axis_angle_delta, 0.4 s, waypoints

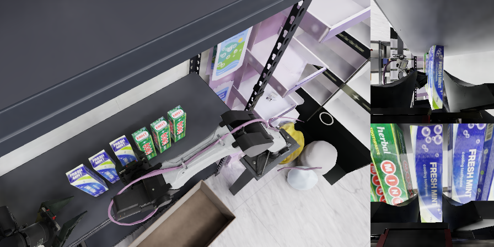R 245 51 136, 86 3 -50, 1 100 7, 46. L 205 257 81, 15 -65 -74, 97 24 -1, 63. Camera -60 40 795, 38 -27 -88, -58 -81 0

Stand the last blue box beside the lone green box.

right position: 0.0 -0.2 0.7; rotation: 1.00 -0.02 0.06 1.4; gripper: 0.2
left position: -0.1 -0.1 0.1; rotation: -0.82 -0.52 0.24 0.2; gripper: 6.3
